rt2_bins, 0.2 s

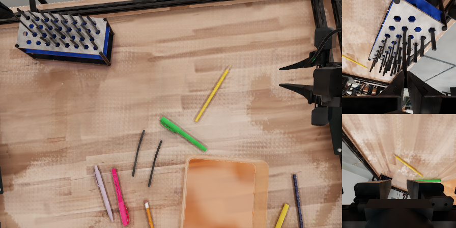R 124 -268 117, 25 75 -61, -94 3 -34, 30. L 303 285 177, 4 -64 -77, 96 23 -15, 3. Camera 5 -8 699, 11 -1 -99, -11 -99 0

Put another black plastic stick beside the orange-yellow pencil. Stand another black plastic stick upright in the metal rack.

0 128 128 128 128 128 128 160 127 128 117 128 127 128 255
